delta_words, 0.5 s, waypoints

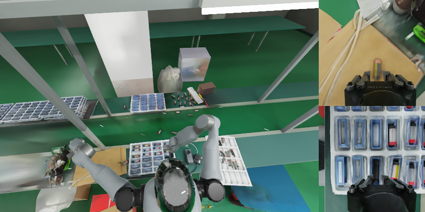R 70 1253 406, -10 100 0, -9 -1 100, 21. L -750 1253 339, -16 96 -24, -82 0 57, 31. Camera 1298, -2 77 64, 100 3 0

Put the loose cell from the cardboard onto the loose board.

R right 0 close 1 L left 8 down 16 near 2 cw 3 open 1
